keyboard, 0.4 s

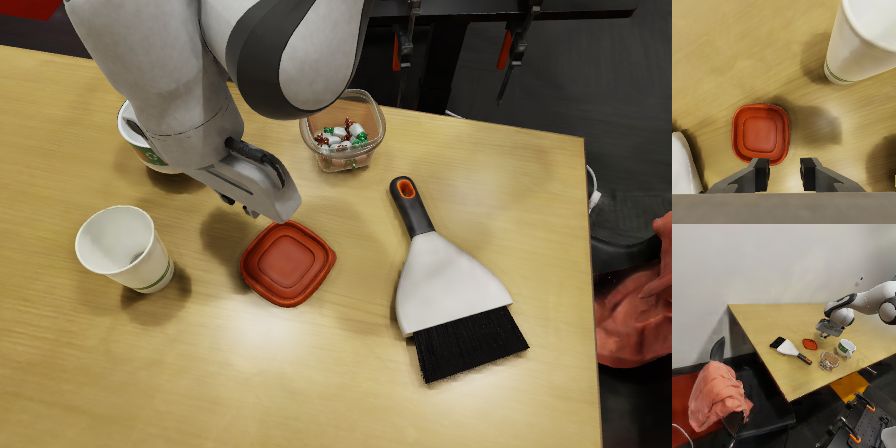R -122 455 272, 15 98 -11, -81 19 56, 27. Camera 552, -1 89 47, 100 1 0

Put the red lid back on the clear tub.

> d3 f13 s6 e1
